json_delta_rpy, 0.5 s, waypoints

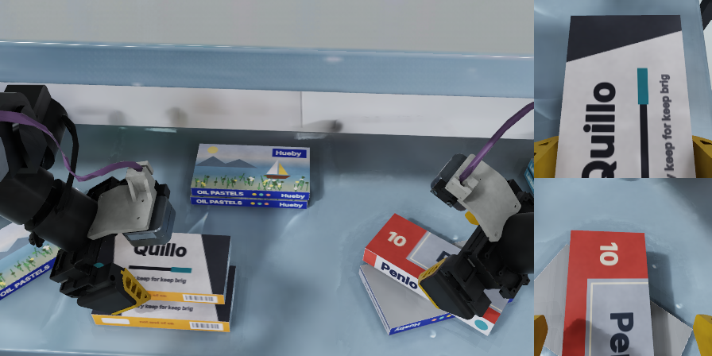R 266 -195 72, 49 47 -74, 78 -61 14, 92. L 238 138 59, 7 -63 -77, -100 0 -9, 71. Camera -112 -11 558, 70 4 -72, 5 -100 0

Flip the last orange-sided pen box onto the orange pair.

{"right": {"position": {"x": 0.6, "y": 6.5, "z": -2.9}, "rotation": {"roll": 1.8, "pitch": 0.5, "yaw": 1.5}, "grip": 1.00}, "left": {"position": {"x": -8.5, "y": -1.7, "z": -15.2}, "rotation": {"roll": -0.8, "pitch": 4.9, "yaw": 0.5}, "grip": 0.33}}
